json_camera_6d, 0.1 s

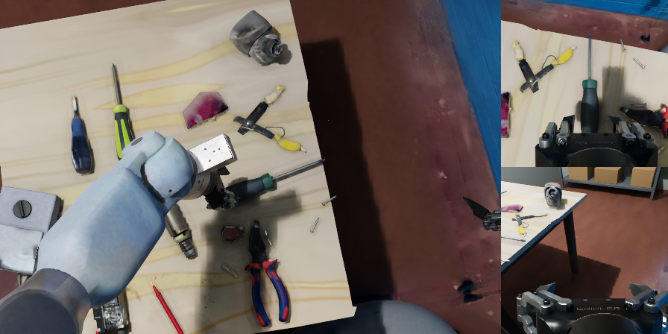R 416 22 1179, -51 -45 74, 79 -58 19, 103. L -34 34 1182, 32 11 94, 37 90 -23, 48. Camera 1242, 0 -25 -97
{"right": {"position": [0.416, 0.022, 1.179], "rotation": [-0.343, -0.678, -0.650, 0.791, -0.581, 0.189], "gripper": 0.103}, "left": {"position": [-0.034, 0.034, 1.182], "rotation": [0.872, -0.423, -0.246, 0.372, 0.900, -0.226], "gripper": 0.048}}

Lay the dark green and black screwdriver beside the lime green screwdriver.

{"right": {"position": [0.416, 0.022, 1.179], "rotation": [-0.343, -0.678, -0.650, 0.791, -0.581, 0.189], "gripper": 0.103}, "left": {"position": [-0.029, 0.035, 1.195], "rotation": [0.872, -0.423, -0.246, 0.372, 0.900, -0.227], "gripper": 0.047}}
